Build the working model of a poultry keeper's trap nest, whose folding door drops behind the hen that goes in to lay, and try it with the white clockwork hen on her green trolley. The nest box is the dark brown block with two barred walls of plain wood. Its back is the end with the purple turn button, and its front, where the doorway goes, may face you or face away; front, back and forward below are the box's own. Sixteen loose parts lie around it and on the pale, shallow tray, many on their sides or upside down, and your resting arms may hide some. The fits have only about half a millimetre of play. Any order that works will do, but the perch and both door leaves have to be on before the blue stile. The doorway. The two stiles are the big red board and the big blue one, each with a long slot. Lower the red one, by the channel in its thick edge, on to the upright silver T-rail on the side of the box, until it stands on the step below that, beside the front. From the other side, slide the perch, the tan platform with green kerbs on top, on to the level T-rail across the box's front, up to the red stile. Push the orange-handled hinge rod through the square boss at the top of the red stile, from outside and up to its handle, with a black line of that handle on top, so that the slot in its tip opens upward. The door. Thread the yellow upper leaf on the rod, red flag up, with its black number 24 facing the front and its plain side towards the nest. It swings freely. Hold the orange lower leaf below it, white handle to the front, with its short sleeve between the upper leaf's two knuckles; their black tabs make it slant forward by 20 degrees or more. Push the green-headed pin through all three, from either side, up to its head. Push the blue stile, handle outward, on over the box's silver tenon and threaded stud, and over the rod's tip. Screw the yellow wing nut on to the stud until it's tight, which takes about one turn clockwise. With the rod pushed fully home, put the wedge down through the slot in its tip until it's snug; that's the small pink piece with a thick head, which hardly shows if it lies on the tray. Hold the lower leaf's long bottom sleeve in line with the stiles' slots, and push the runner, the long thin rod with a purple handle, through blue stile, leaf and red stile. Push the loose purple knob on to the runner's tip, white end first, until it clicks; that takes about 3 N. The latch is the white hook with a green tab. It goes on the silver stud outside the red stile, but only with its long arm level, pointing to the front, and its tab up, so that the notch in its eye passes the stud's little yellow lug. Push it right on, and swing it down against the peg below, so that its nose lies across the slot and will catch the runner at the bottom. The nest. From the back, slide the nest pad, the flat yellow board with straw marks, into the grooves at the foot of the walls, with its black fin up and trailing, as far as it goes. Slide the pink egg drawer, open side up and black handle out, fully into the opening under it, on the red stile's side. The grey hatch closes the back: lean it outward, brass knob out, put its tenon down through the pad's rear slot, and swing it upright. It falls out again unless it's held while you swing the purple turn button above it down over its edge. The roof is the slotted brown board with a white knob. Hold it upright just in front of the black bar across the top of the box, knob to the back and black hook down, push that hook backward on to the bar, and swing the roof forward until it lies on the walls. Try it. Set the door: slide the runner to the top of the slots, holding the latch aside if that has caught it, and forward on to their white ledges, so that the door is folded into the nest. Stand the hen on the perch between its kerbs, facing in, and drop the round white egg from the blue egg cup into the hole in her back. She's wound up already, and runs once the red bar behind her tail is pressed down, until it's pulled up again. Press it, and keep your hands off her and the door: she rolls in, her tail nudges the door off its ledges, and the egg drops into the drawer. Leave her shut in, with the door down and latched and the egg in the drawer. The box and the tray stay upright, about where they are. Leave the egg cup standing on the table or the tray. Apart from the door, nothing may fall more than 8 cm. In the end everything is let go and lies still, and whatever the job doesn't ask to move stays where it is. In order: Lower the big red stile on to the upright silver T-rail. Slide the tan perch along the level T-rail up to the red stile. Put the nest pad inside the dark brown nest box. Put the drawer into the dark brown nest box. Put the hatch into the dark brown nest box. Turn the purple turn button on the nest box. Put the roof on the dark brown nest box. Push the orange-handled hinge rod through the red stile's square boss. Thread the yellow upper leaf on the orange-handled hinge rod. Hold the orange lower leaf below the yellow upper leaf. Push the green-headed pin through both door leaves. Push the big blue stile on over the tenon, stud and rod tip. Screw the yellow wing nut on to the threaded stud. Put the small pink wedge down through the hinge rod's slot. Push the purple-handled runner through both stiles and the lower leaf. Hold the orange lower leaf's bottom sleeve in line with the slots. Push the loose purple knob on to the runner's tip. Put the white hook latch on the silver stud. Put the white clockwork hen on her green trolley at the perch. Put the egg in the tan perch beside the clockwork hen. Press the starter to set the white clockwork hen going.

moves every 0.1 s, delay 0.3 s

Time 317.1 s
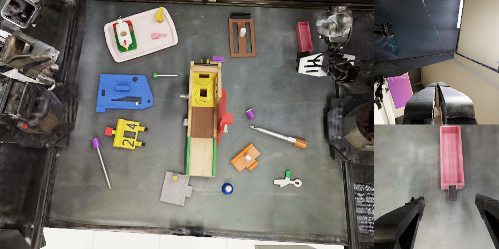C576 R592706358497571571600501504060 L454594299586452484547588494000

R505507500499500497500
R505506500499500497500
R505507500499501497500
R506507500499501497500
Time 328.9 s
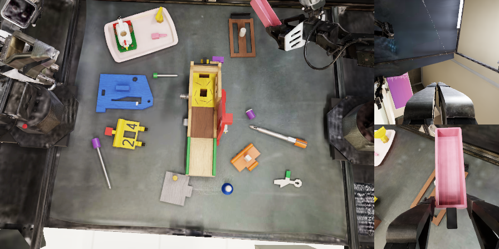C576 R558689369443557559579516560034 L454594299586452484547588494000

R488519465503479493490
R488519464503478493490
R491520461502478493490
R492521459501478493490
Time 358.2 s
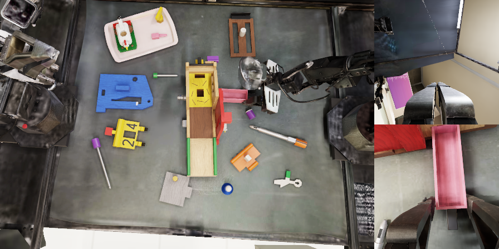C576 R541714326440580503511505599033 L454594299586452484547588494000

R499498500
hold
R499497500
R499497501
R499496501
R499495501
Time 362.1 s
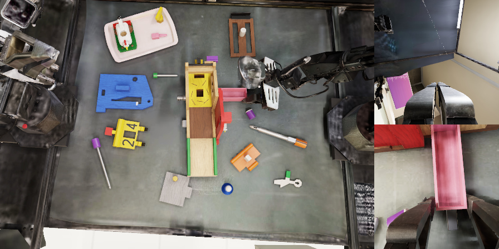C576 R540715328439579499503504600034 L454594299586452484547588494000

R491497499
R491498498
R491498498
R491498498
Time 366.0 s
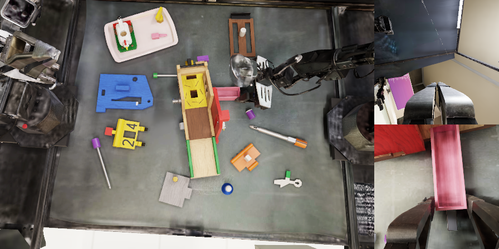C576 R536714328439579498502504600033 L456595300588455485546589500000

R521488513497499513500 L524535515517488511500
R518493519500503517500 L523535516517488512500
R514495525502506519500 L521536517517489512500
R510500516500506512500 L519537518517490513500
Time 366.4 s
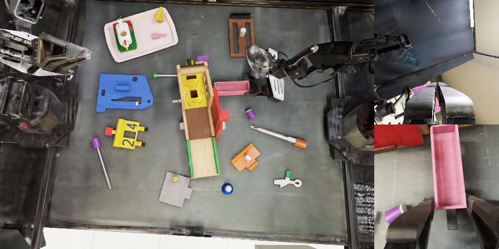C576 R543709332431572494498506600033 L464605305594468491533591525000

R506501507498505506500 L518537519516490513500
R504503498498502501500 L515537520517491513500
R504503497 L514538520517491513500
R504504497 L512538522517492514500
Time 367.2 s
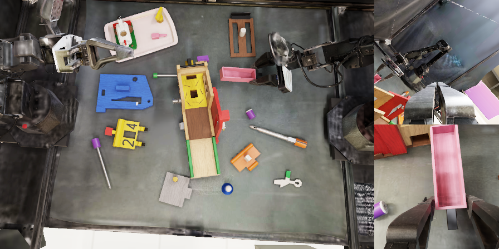C576 R545707340420560499501503600033 L475629318600500507496577564000

R503503497 L503539523517496516500
R503503497 L500540523516497516500
R502502498 L498539523516497516500
R502502498 L496539523516499517500
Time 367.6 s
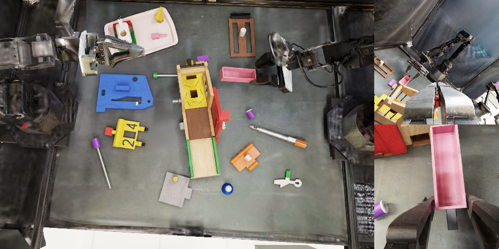C576 R545707339420560499502504600033 L478641326598516515478560577000

R502502498 L495539524515499518500
R503502498 L492539523514500518500
R502502497 L490540523512501519500
R502502497 L492526515506501512500
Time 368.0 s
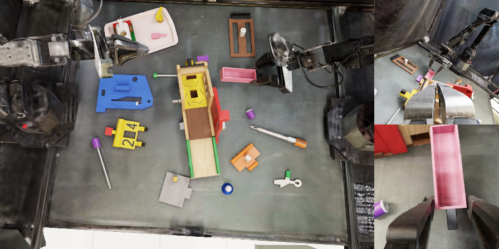C576 R545707339420560499502504600033 L478655333592532523465538586000

R502502497 L493527512504502511500
R502501498 L495532511505503512500
R503502498 L502539506505504510500
R502501499 L508540499503504507500
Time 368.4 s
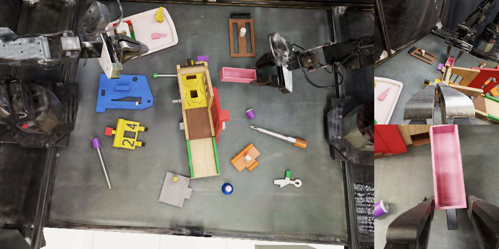C576 R545707339420560499502504600033 L476665339585545527461518590000

R502501498 L510533495502505504500
R502501498 L512531488503506503500
R502501499 L512533484503507502500
R502501499 L513534481503507501500
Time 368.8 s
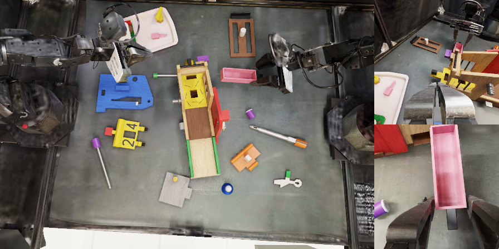C576 R545707339420560499502504600033 L478679341580554526464509593000

R502501499 L508522486502505500500
R502501499 L504522485502505500500
R502501499 L503527483502506501500
R502502499 L504532478502508501500
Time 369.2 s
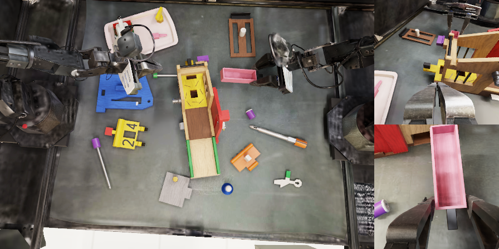C576 R546707339420560499502504600033 L483691336580556521471505596000

R502501499 L502521483502506500500
R502501499 L501517485501505499500
R502501499 L500517486501505500500
R502501499 L500518485501506500500
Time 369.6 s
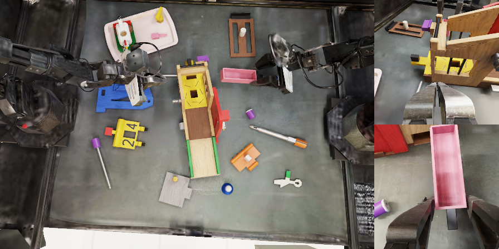C576 R546707339420560499502504600033 L485701331580557517478502598000

R502501499 L499514486501505500500
R502501499 L502510490501503499500
R501501499 L503508493
L504505495
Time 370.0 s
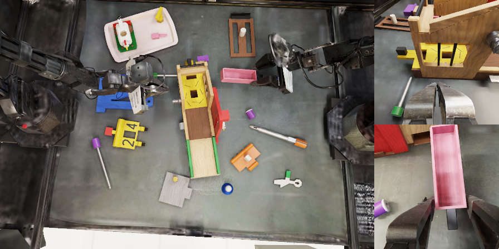C576 R546707339420560499502504600033 L486708327581557513484500599000

L505501496
L507498498
L508498499
L509497499
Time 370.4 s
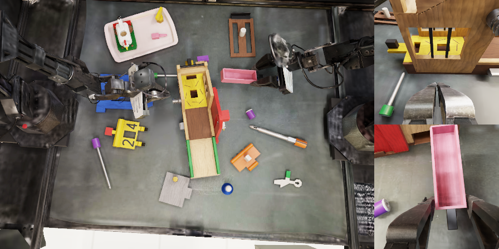C576 R546707339420560499502504600033 L486712326580558513485499599000

L509496499
L506495499
L505493499
L503493499
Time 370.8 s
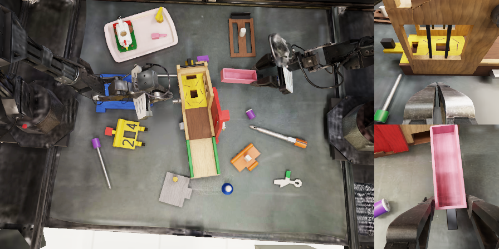C576 R546707339420560499502504600033 L488714326580558513485499599000

L503493499
L503492499
L502493499
L502493499
L503493499
L503493499
L503492499
L503492499
L503492499
L502493498
L503492499
L502492499
L502493498
L502493498
L502493499
L502492499
L502493499
L502492499
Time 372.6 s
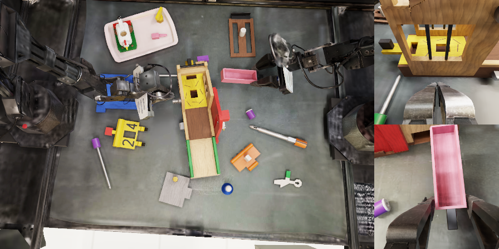C576 R546707339420560499502505600033 L489714326580558513485499599000

L503492498
L503492498
L502493498
L502493498
L503492498
L503492498
L502493498
L502493499
L502493499
L502493498
L502493499
L502493499
L502493498
L503492498
L502493498
L502492499
L502492499
L502492499
L502492499
L503492498
L503492499
L502492499
L502493498
L503492499
L502493498
L502493499
L502493498
L503492499
L502493498
L504493499
L506493499
L507493499499501498500
L507494499
L507493500
L507493501
L507493502
L507493504
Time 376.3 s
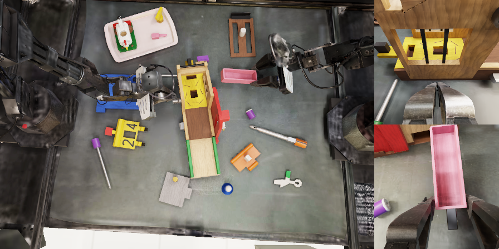C576 R546707339420560499502505600033 L491714325581558511487499599000

L507493505
L506493505
L507493506
L508492506
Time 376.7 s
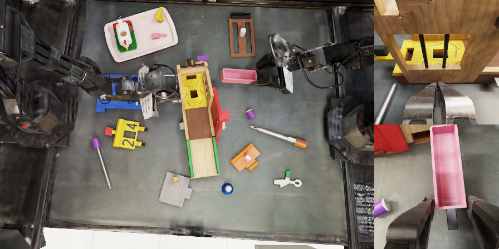C576 R546707339420560499502505600033 L493714326580558511487499599000

L508492506
L509491506499499497500
L508492507
L508492507
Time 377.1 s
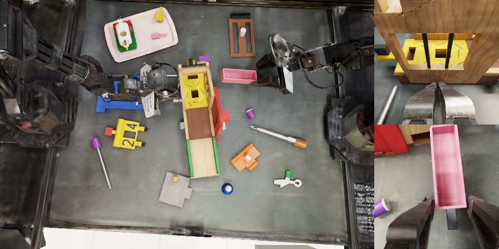C576 R546707339420560499502505600033 L494715327580559511487499599000

L508492507
L508491507
L507491506
L505491505
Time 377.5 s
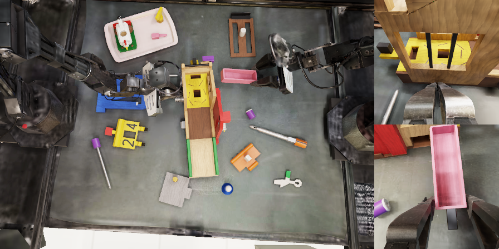C576 R546707339420560499502505600033 L496715328580559510488499599000

L504491503
L504491503500498497500
L504491503500498497500
L504491503
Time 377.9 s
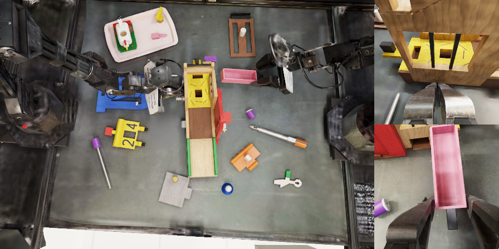C576 R546707339420560499502505600033 L496715329580559510488499599000

L503491502
L504491502
L503491501
L503491502
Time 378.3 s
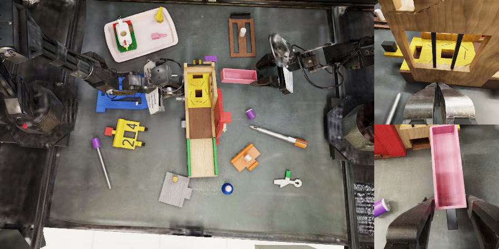C576 R546707339420560499502505600033 L496715329580558511487500599000

L503491501
L504491501
L503492501
L503491502
L504491502
L503491501
L503491501
L503491501
L504491501
L503491501
L503491501
L503491502
L503491501
L503491501
L503491501
R503503493499500497500 L504491501
R506505488499500494500 L505491501
R507506483499500491500 L506491502
R508506481499499490500 L508490501
R504506482500499490500 L506491501
R501507484500498490500 L505491501
R499506485501498491500 L504491501
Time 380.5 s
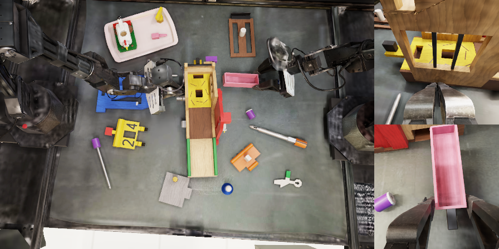C576 R548710335426567498504506600033 L497715330580558511486500599000

R498505488501499491500 L504491500
R492504492502499495500 L505490501
R488503496502499498500 L504491501
R489502499 L504491501
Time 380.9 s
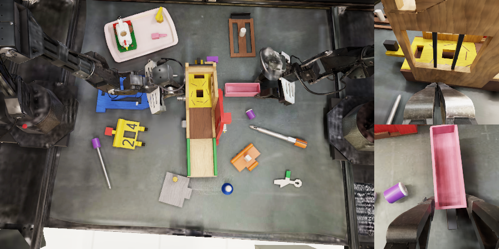C576 R550713329435576497504507600033 L497715330580558511486500599000

R491500501 L504491501
R491499502 L504492500
R490498501 L504491500
R489498501 L504492500
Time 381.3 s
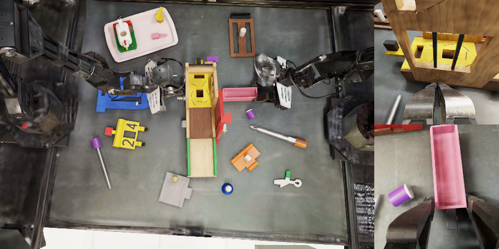C576 R548714328437578498504506600033 L497715330580558512486500599000

R489498501 L504491501
R490499502 L504491501
R489498502 L504491501
R489498501 L504491501
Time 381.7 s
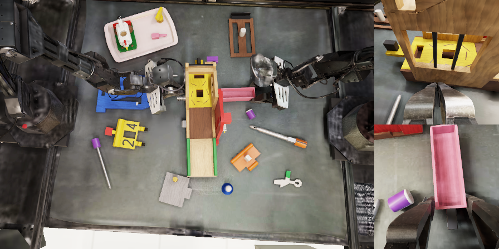C576 R546714328437578498504505600033 L497715330580558512486500599000

R492498501 L504492501
R494498501 L504491500
R495498501 L503491501
R495498501 L504492501
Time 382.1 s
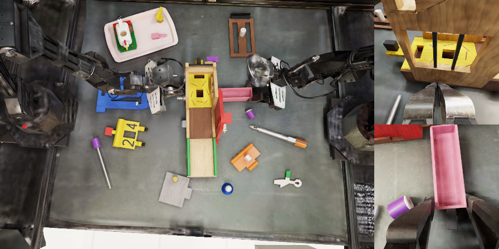C576 R544715328437578498503505600033 L497715330580558512486500599000

R495497501 L504492501
R495498501 L504492500
R496498501 L503492501
R495497502 L504491501
R495498502 L504491501
R496498501 L504491501
R495498501 L504492500
R495498502 L504492501
R495498501 L503492500
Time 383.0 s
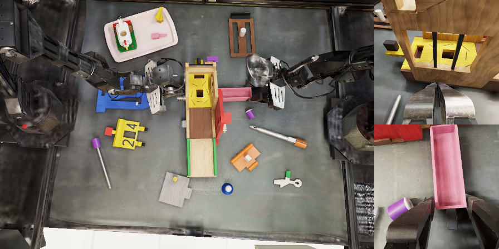C576 R544715328437578498504506600033 L497714330580558512486500599000

R496498501 L503492500
R496498501 L503493500
R496498501 L504492500
R496498501 L503492500
R496498501 L503492501
R496497501 L503492501
R496498501 L503492500
R496498501 L503492500
R496498501 L503492500
R496498501 L503492500
R496498501 L503492500
R496498501 L503494500
R496498501 L502496500
R496498501 L501498499
R496498501
R497498500
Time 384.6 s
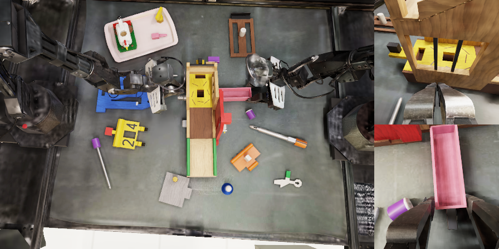C576 R544715328437578498504506600033 L498713330581557512485500599000

R497498501
R496498500
R495497499
R495498498501501501500
R494498498
R495498499
R496498499
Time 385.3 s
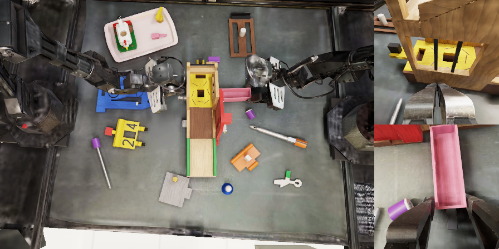C576 R543714327437578499504505600033 L498713330581557512485500599000

R496498500
R495499500
R495499500
R496499500
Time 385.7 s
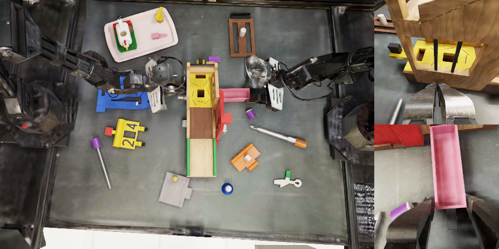C576 R542714327437577499505505600033 L498713330581557512485500599000

R497499501
R497498501
R497498501
R497498501
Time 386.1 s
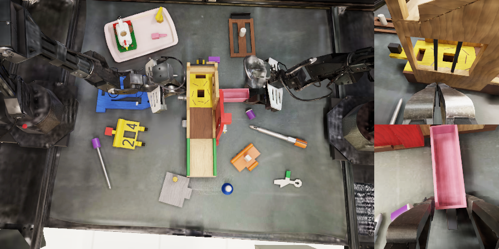C576 R542714327436577499505505600033 L498712330582557512485500599000

R497498501
R497498501
R498499500
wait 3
R498500500
hold
R499501500499501500500
hold
R499501499
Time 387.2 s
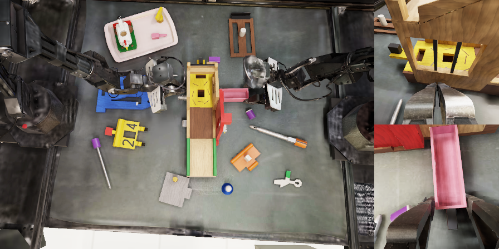C576 R541714327436577499505505600033 L498712330582557512485500599000

R498500499
R498500500
R498501500
R498501499
R497501499
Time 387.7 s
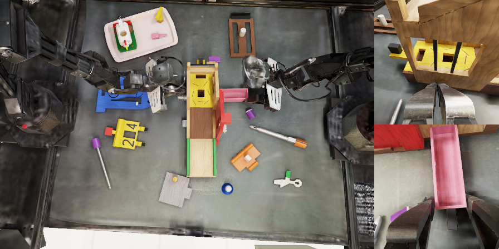C576 R541714327436577499505505600033 L498712330582557512485500599000

R495500499
R494499500
R493499499
R492498499
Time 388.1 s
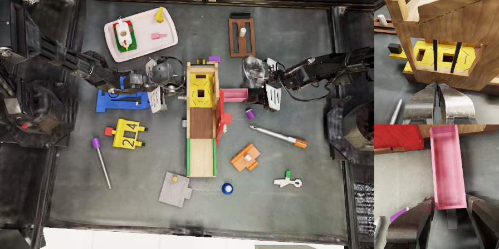C576 R541715327437577499505505600033 L498712330582557512485500599000

R500500500500500500500
hold
hold
hold
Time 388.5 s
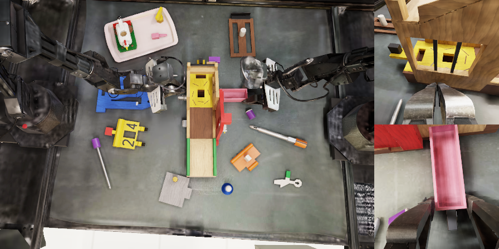C576 R540715327437578500505505600033 L498712330582557512485500599000

R500499500
R500499500
R500497500
R499496500
R498497500
R497498500
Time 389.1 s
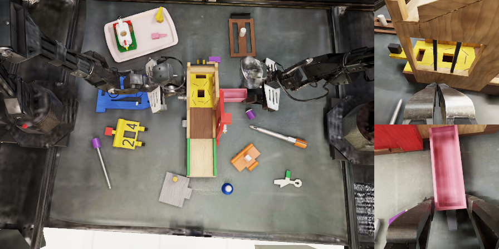C576 R540715327437578499506505600033 L498712330582557512486500599000

R495497500
R494498499
R494498499
R494499499
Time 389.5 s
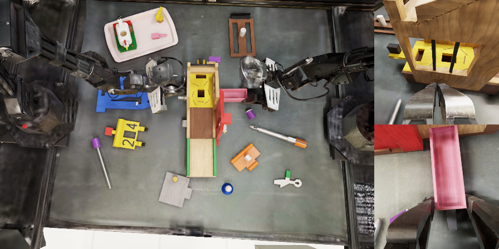C576 R540715327438578499506505600033 L498712330582557512486500599000

R493499499
R493499499
R494499499
R494499499
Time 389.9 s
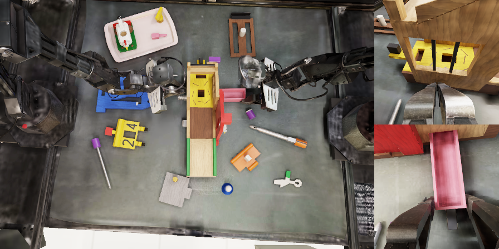C576 R539714327437578500506505600033 L498712330582557512486500599000

R494500499
R493500499
R494500499
R493499499
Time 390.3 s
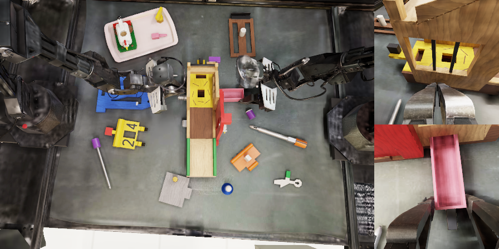C576 R537714327437578500506505600033 L498712330582557512486500599000

R493498499
R492498499
R493498499
R494497500
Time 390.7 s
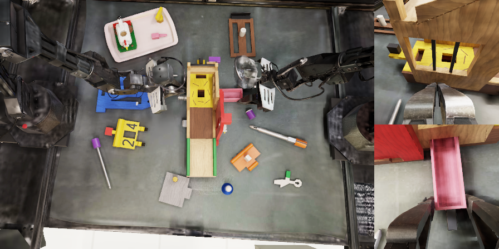C576 R537715327438578500506505600033 L498712330582557512486500599000

R495497500
R495498499
R495498499
R495497499
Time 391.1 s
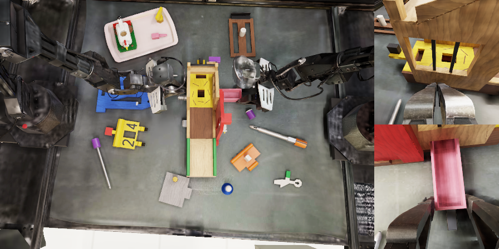C576 R536715327438578500506505600033 L498712330582557512486500599000

R495497500
R496498499
R495497499
R496498499
R495497499
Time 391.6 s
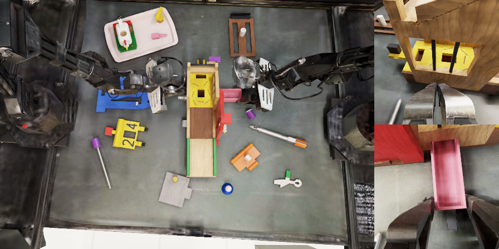C576 R536715327438578500506505600033 L498712330582557512486500599000

R495498499
R496498499
R496498499
R496498499
R495497500
R496498500
R496498499
R496498499
R496498499
R496498499
R496498499
R496498499
R496498499
R496498500
R494498500
R492498500
R490498499
R489497499
R489497499
R489497500
R489498500
R489499500
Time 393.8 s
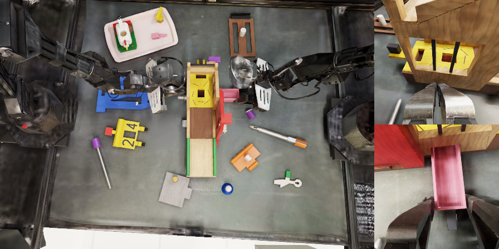C576 R534715327438578500506505600033 L498712330582557512486500599000

R489498500
R490498500
R491498500
R491498500
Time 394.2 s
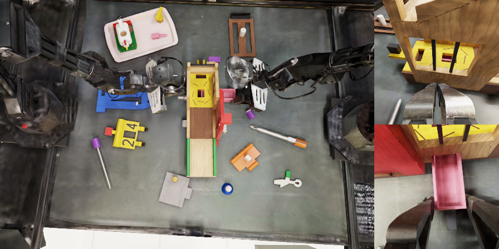C576 R531715327438578500506505600033 L498712330582557512486500599000

R491497500
R492497500
R492498500
R491498500
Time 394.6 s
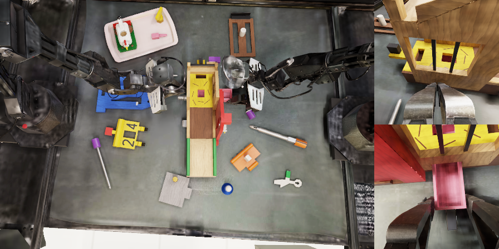C576 R528715327438578500506505600033 L498712330582557512486500599000

R491498500
R491498501
R500500500500500500500
R500500500
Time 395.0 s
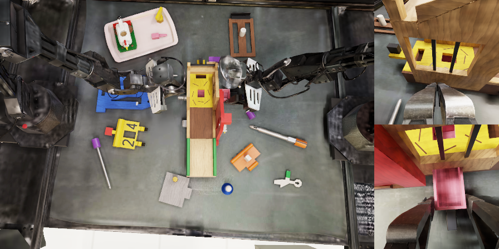C576 R527715327438578499506505600033 L498712330582557512486500599000

hold
R500499500
R501499500
R502499499
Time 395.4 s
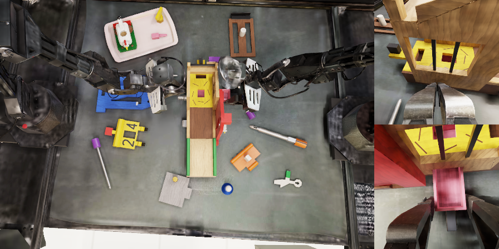C576 R527715327438579499506505600034 L498712330582557512486500599000

R503499500
R502498500500500500517
R502499500500500500517
R502499500500500500511
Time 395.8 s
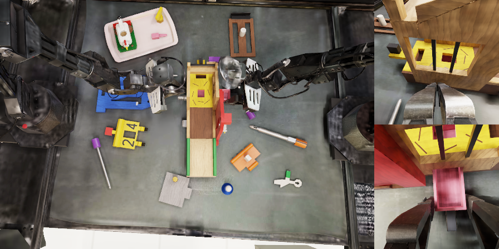C576 R527715327438579499506505600034 L498712330582557512486500599000

R502499501
R502499501
R502498501
R502498501
